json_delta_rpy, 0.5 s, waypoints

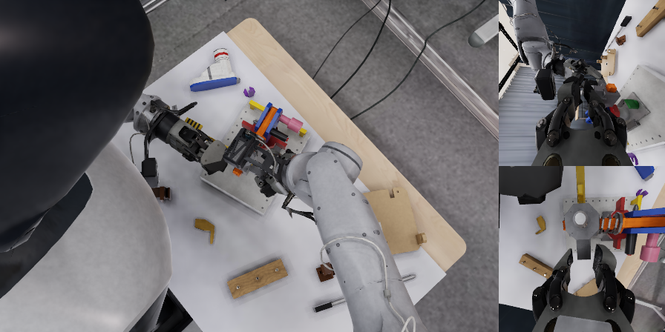R 329 -21 151, -13 46 -88, 95 30 2, 39. L 263 35 205, 25 -97 -3, -15 -1 -99, 0. Camera 142 -192 1115, 17 20 -96, 76 -65 0

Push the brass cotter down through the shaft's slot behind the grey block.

{"right": {"position": {"x": -69.8, "y": -14.1, "z": -8.5}, "rotation": {"roll": -8.5, "pitch": -5.6, "yaw": -25.9}, "grip": 0.20}, "left": {"position": {"x": 35.3, "y": 37.4, "z": 48.3}, "rotation": {"roll": -6.3, "pitch": -18.1, "yaw": -19.3}}}
